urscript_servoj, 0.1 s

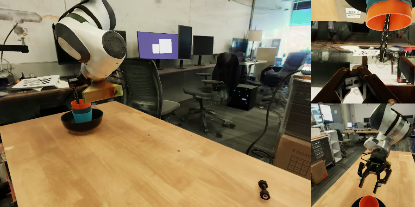R joints -24 21 31 -129 74 126 -143, 517 249 197, 4 88 -46, -100 3 -3, 50. Camera 265 -474 351, 64 71 -31, 75 -67 1
servoj([-0.4176, 0.3704, 0.5440, -2.2510, 1.2863, 2.2058, -2.4932])
rq_move(102)

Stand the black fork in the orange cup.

servoj([-0.4576, 0.2785, 0.5226, -2.2826, 1.2158, 2.1049, -2.4199])
rq_move(104)
